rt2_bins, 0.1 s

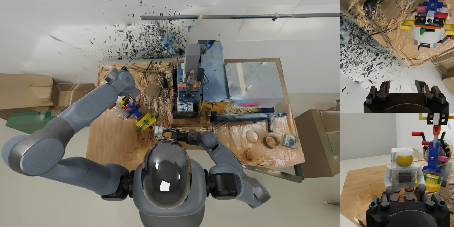R 280 55 156, 21 90 -39, 97 -25 -3, 52. L 528 251 443, 62 28 -73, -66 70 -29, 55. Camera -16 -15 1283, 36 1 -93, -1 -100 -1

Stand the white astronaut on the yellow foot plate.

0 128 130 129 128 127 129 176 127 127 127 128 129 129 117
